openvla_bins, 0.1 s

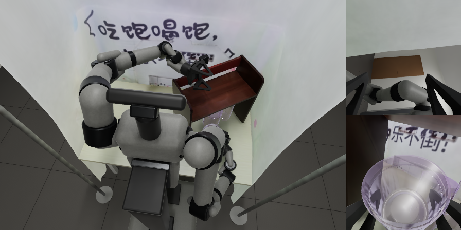R 201 89 1098, -54 -76 37, 83 -55 9, 73. L 152 -139 875, 77 51 -39, -9 -51 -85, 89. Camera 1112, 0 -54 -84

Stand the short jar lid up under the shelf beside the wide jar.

124 128 135 122 127 125 172 128 128 128 128 128 128 255
